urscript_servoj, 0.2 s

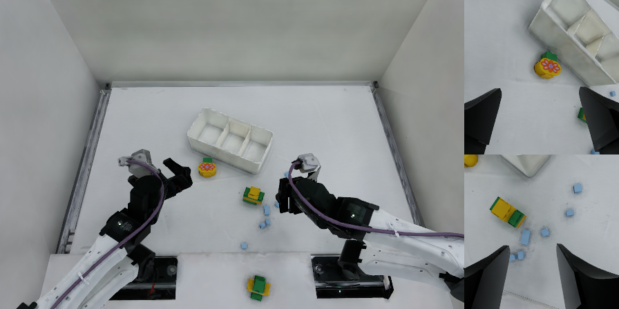R joints 61 48 37 -30 31 34, 183 -122 155, 76 31 -58, 28 -95 -14, 55. L joints -32 32 23 -14 -24 -42, 243 214 163, 93 -8 -37, 12 -86 50, 95. Camera -173 42 969, 52 -1 -86, -1 -100 0
servoj([1.0587, 0.8458, 0.6452, -0.5317, 0.5351, 0.5931]) # right
rq_move(108) # right
servoj([-0.5502, 0.5544, 0.3943, -0.2528, -0.4268, -0.7319]) # left
rq_move(0) # left

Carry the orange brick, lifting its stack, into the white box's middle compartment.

servoj([1.4895, 0.7873, 0.5843, -0.7092, 0.7675, 0.8759]) # right
